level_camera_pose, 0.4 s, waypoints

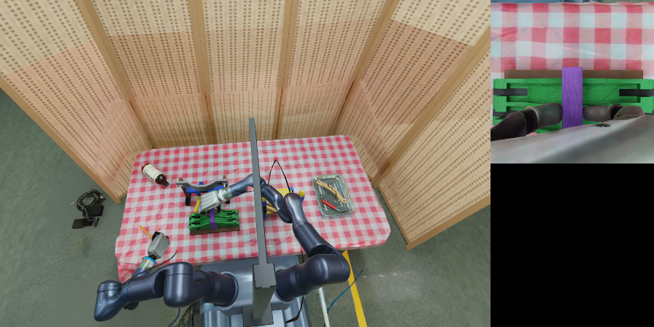R -189 1163 501, 5 94 -35, -100 1 -10, 19, tips -10 94 115, -27 111 146, -30 76 98, -43 78 82, -58 81 72. L -465 1244 391, -47 79 39, 65 0 76, 33, tips -3 90 120, 15 116 148, 17 78 90, 32 83 76, 51 85 69. Camera 1282, -2 83 56, 100 2 0
R453791375505594465400501490019t500500500i500500500m500500500r500500500l500500500 L384811348453579539565500576033t500500500i500500500m500500500r500500500l500500500

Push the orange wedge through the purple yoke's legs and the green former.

R453793375505593465400501490000 L384811348453579539565500576038
